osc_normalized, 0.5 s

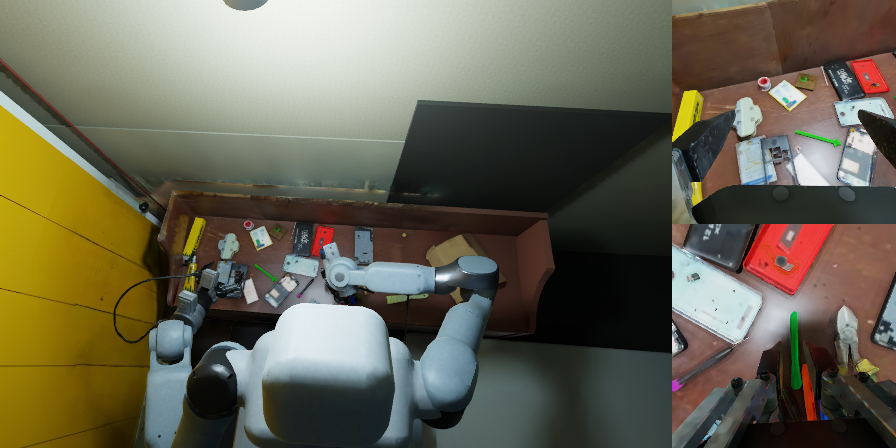R 353 27 49, 28 13 -95, 41 -91 -1, 21. L 298 341 218, 79 -20 -59, -25 -97 -2, 101. Camera 35 -7 1331, 36 2 -93, 6 -100 0

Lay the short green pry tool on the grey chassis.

[0.002, 0.009, -0.050, 0.000, 0.001, 0.000, 0.60, 0.000, 0.000, 0.000, 0.000, 0.000, 0.000, -1.00]
